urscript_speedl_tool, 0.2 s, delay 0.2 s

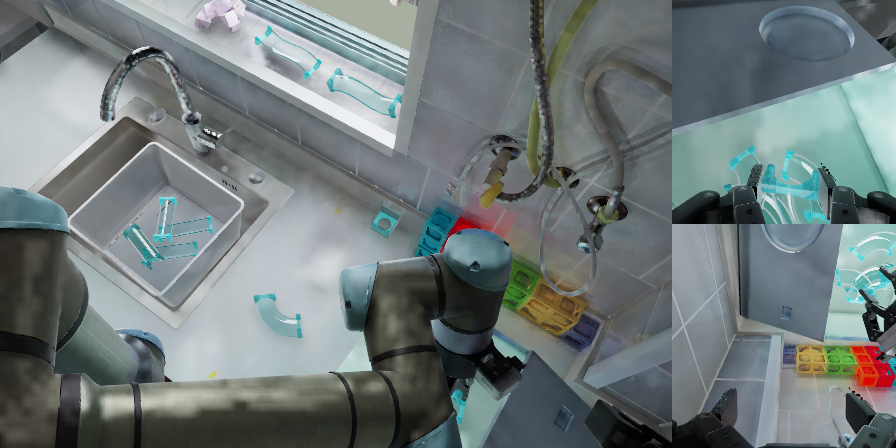R 316 527 40, 30 87 38, -82 3 57, 88. L 173 791 119, 4 93 -37, -83 -17 -53, 47. Camera 1156, 0 88 47, 100 0 0

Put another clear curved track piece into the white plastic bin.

speedl(in_tool([0.000, 0.000, 0.000, 0.00, 0.00, 0.00]), a=5) # right
rq_move(0) # right
speedl(in_tool([-0.025, -0.017, 0.096, 0.02, 0.02, -0.03]), a=5) # left
rq_move(236) # left
